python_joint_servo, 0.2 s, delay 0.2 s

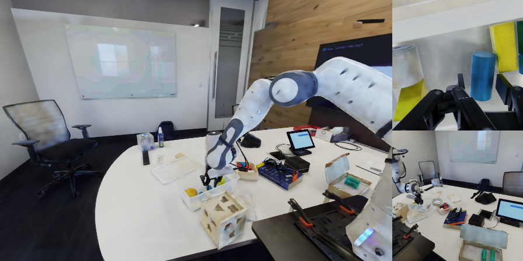R joints 31 59 -2 -99 1 158 25, 543 304 36, 0 -1 -100, -5 100 -1, 44. Camera -149 619 671, 90 -28 -35, -29 -96 2
arm.servo_j([0.537, 1.028, -0.027, -1.728, 0.010, 2.749, 0.443])
arm.gripper.move(0.044)

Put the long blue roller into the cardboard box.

arm.servo_j([0.533, 1.086, -0.024, -1.665, 0.014, 2.749, 0.444])
